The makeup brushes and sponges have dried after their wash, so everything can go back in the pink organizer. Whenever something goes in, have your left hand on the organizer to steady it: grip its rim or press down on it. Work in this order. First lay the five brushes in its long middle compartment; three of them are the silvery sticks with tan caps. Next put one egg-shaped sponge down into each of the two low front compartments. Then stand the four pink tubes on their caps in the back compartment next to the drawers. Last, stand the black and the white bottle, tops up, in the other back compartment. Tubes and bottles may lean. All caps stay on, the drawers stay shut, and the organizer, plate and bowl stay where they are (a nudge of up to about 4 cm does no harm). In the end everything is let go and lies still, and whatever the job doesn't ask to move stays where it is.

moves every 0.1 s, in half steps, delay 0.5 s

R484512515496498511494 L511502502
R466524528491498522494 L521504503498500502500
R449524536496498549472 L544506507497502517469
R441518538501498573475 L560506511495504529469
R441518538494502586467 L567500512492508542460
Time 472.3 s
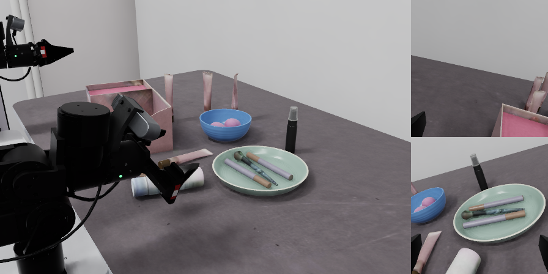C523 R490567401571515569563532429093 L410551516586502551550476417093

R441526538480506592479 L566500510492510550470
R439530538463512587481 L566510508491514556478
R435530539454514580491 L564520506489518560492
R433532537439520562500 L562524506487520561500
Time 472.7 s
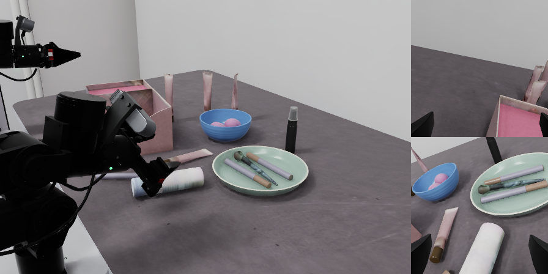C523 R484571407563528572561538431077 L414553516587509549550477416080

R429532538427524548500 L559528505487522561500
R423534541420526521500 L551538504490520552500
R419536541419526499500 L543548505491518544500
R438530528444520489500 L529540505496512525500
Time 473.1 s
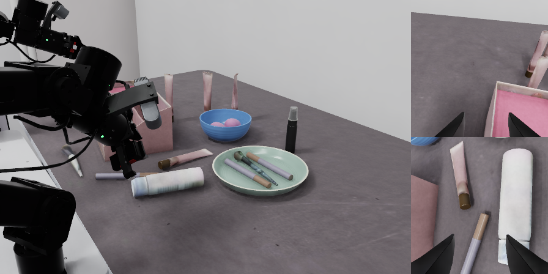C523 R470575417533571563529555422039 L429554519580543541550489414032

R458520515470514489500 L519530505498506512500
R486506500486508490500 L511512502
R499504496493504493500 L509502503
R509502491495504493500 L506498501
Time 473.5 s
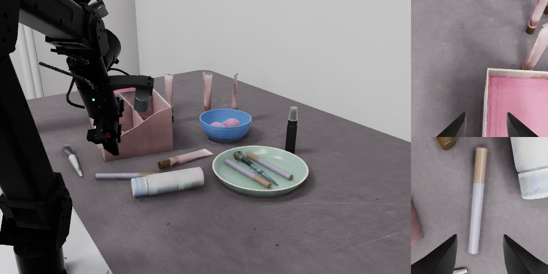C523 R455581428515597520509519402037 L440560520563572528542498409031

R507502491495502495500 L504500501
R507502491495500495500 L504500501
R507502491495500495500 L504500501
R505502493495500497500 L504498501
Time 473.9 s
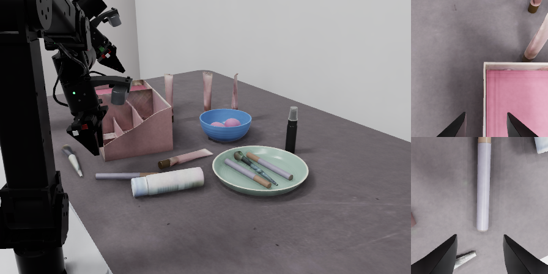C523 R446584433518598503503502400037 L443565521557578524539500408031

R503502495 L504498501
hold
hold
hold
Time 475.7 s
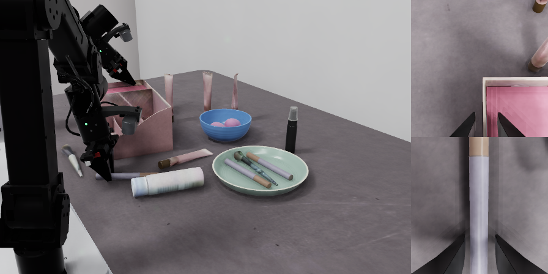C523 R451600432521598500502500400018 L450575524559577524537500407010

hold
hold
hold
R500480500
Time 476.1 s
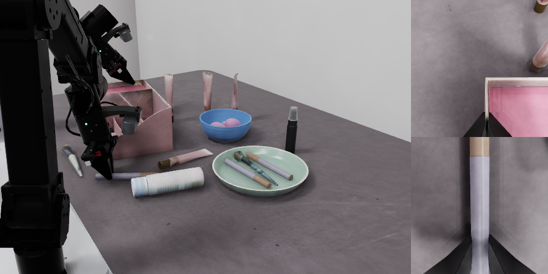C523 R451600432521598500502500400013 L450575524559577524537500407002

R500460500
R501416506498488500490
R504386510494474499490
R507394519485436494490
R510418525476402490490
R512440537470384487490
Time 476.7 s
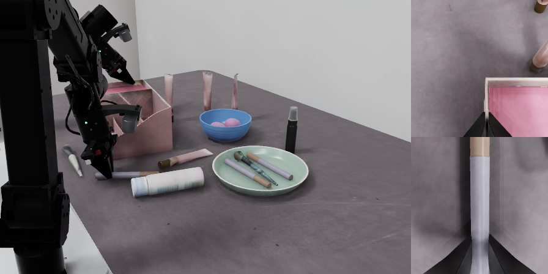C523 R451598433521598500502500400013 L449575524559577524538500407003

R513448544467380485490
R514456550465378485490
R515460554465378485490
R516468560463378486490
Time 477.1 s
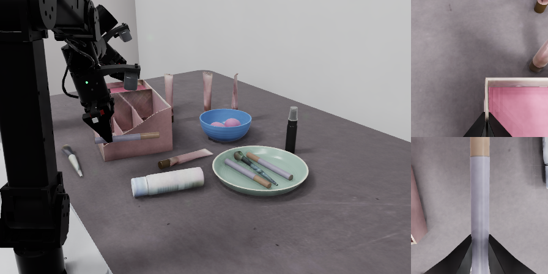C523 R452578437522597503528497404013 L449575524559577524538500407003

R516472562463380486490
R520486572464392488490
R521498582466402489490
R513520557477438494490
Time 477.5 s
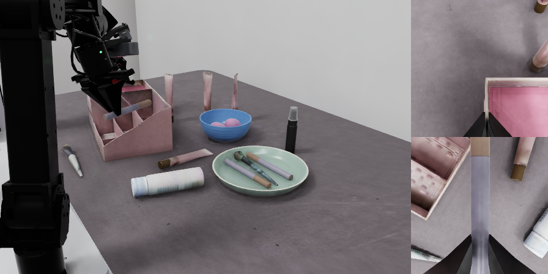C523 R454568447528596504584477451013 L449575524559577524538500407003

R504532528488468498490
R498522512496490503490
R498512511
R495508505
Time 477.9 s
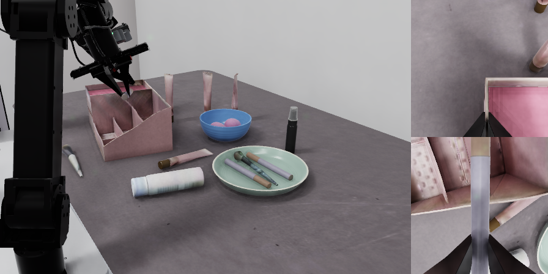C523 R458564461534594506591466522013 L449575524559577524538500407003

R495506505
R495506505
R495506505
R494506503
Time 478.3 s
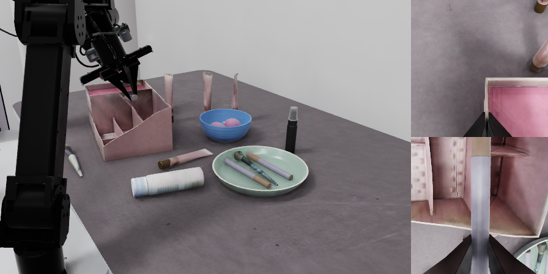C523 R460567466535593505584466543013 L449575524559577524538500407003

R496504503
hold
hold
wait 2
R498518511
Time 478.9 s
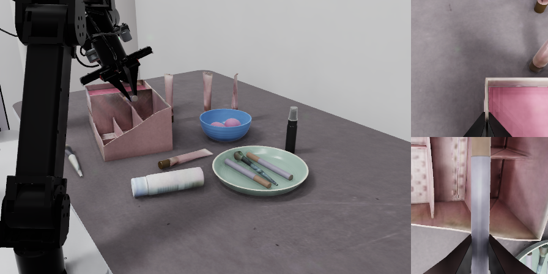C523 R459568467534594505584467543013 L449575524559577524538500407003

R497538521
R497568521502498500490
R497584517
R498578512
R498568511
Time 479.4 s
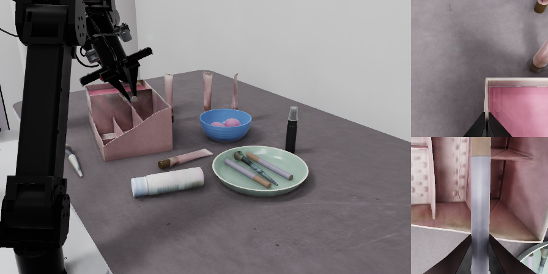C523 R459568467534594505584468543013 L449575524559577524538500407003

R499550506
R499538506
R501516504500498500514
R500504502500498500509
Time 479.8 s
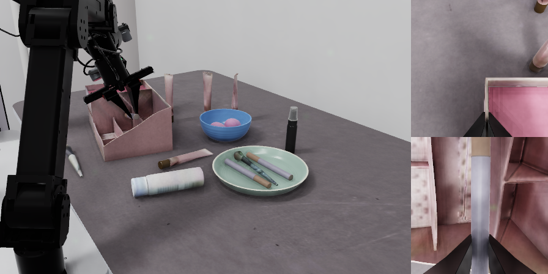C523 R459581469534594504584468544013 L449575524559577524538500407003

R500498500500498500506
hold
hold
hold
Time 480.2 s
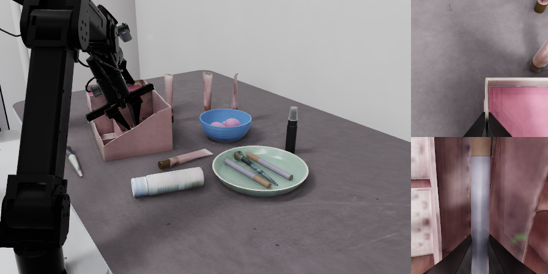C523 R459591470534594506584467544014 L449575524559577524538500407003

R498480498
R496462499
R503422491
R510394484
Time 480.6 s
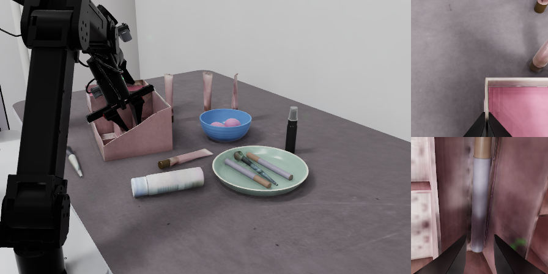C523 R459591470534594506584467544022 L449575524559577524538500407003

R547398464497496507500
R583416448492492513500
R612448438491488518507
R617468437491484522507
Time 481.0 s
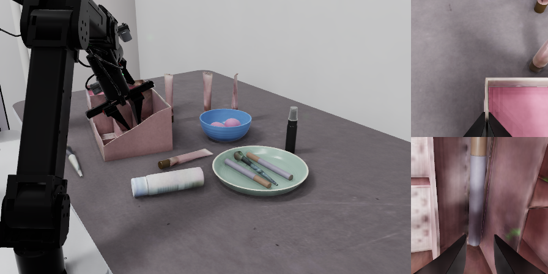C523 R459587470534594506584467544022 L449575524559577524538500407003

R614492437492482524505
R610510438492480526500
R608528442492480526500
R607542444494480525500
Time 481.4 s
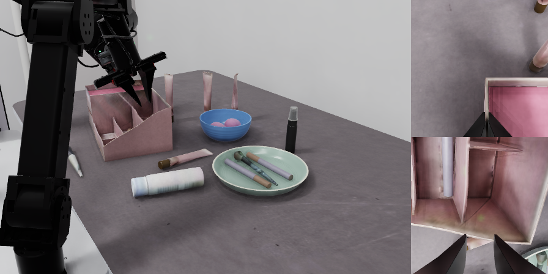C523 R466570466529595507584471546022 L449575524559577524538500407003

R595562450494482523500
R588568456497484519500
R560554472500488512500
R540538483501492506500
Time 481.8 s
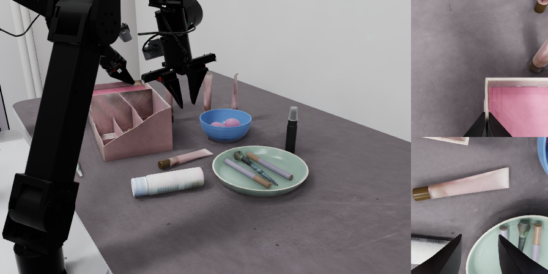C523 R491567453516599504584484551029 L449575524559577524538500407003

R512516496503494504500
R500508500
R494504503
R494502501
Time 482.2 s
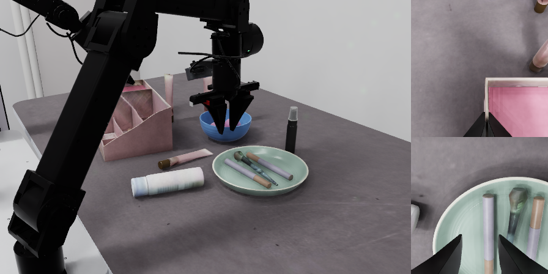C523 R514579442501600500581499558029 L449575524559577524538500407003

R494502501
R494502501
R494502501
R496502499
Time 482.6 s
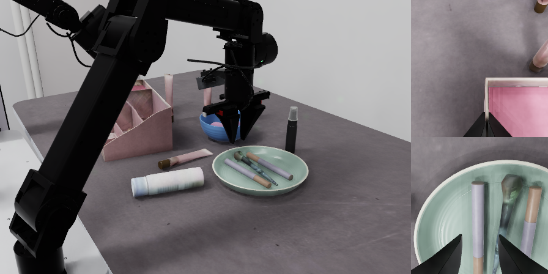C523 R518582440501600501580499560029 L449575524559577524538500407003

hold
hold
R500524498
R501546496
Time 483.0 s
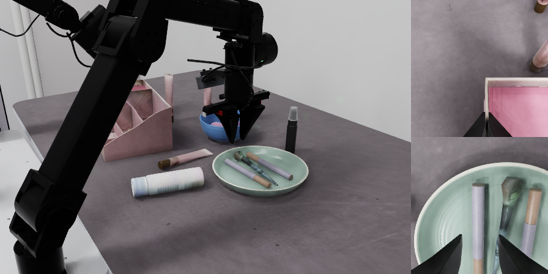C523 R517582440500600502580499561029 L449575524559577524538500407003

R506562499
R509568503
R509556503
R507542505
R507518505502500498477
